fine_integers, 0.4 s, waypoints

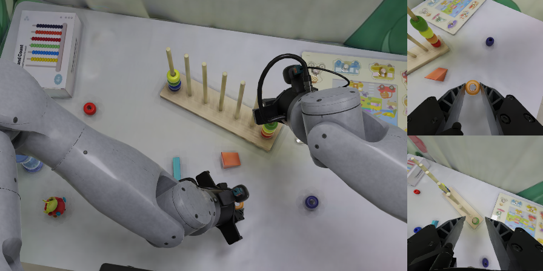R 422 -127 225, 46 20 -87, 40 -91 0, 38. L 244 -78 71, 29 -41 -87, -82 -58 0, 27. Camera 81 -39 1092, 28 4 -96, 16 -99 0
42220,-12723,22465,-28703,-6053,-7702,3757,24374,-7760,7099,25108,-12962,6654,2658

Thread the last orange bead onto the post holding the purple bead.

41470,-13051,22114,-28705,-6054,-7698,3762,27731,-5388,10804,25288,-12642,6871,0
